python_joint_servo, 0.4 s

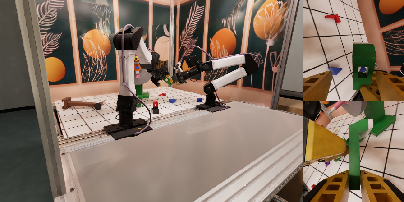R joints 44 31 18 -14 2 31, 199 -134 154, 69 57 -45, 38 -81 -45, 13. L joints -56 91 53 8 9 -56, 235 -95 166, 35 -80 -49, -27 -59 76, 65. Camera -667 608 328, 80 -54 -26, -55 -83 0
right.servo_j([0.767, 0.538, 0.320, -0.241, 0.033, 0.548])
right.gripper.move(0.013)
left.servo_j([-0.983, 1.588, 0.927, 0.148, 0.150, -0.986])
left.gripper.move(0.065)

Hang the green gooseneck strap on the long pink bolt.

right.gripper.move(0.000)
left.servo_j([-1.004, 1.679, 0.994, 0.225, 0.121, -1.012])
left.gripper.move(0.066)
